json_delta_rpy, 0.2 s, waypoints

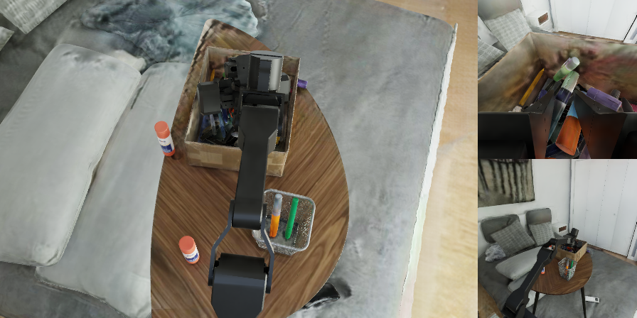R 677 98 67, 70 40 -59, 41 -90 -13, 24. Camera 152 0 811, 43 7 -90, 17 -98 0

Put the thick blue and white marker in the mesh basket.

{"arm": {"position": {"x": 0.0, "y": 0.0, "z": -6.0}, "rotation": {"roll": 0.0, "pitch": 0.2, "yaw": -0.1}, "grip": 0.27}}
